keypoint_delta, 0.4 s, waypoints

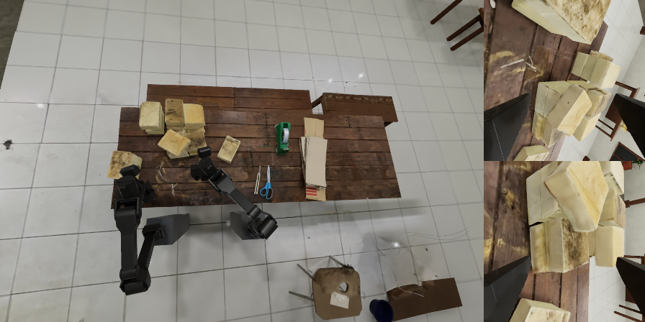R -71 962 255, -45 60 66, -6 -76 65, 86. L -319 910 148, -13 70 71, -33 -70 63, 86. Camera 1135, 14 96 24, 99 -15 0

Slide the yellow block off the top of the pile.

R423530504517501512456490474 L459469477449504477481502497
